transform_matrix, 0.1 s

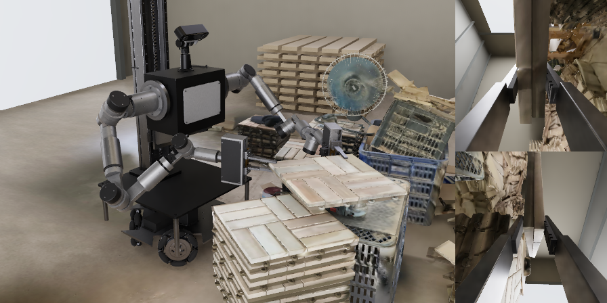R 635 -181 617, 97 26 -1, 1 0 100, 23. L 793 9 616, 71 -70 -1, -1 0 -100, 23. Base. Camera 1365 -1306 1153, -59 73 -34, 78 63 0
right matrix: -0.257 0.012 0.966 0.635 0.966 -0.002 0.257 -0.181 0.005 1.000 -0.011 0.617; gripper: 0.023
left matrix: -0.699 -0.013 0.715 0.793 -0.715 0.003 -0.699 0.009 0.007 -1.000 -0.011 0.616; gripper: 0.023
base: 0.000 0.000 0.000

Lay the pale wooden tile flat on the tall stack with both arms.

right matrix: -0.257 0.013 0.966 0.635 0.966 -0.002 0.257 -0.181 0.006 1.000 -0.012 0.617; gripper: 0.000
left matrix: -0.699 -0.014 0.715 0.793 -0.715 0.002 -0.699 0.009 0.008 -1.000 -0.012 0.616; gripper: 0.000
base: 0.003 0.004 -0.020
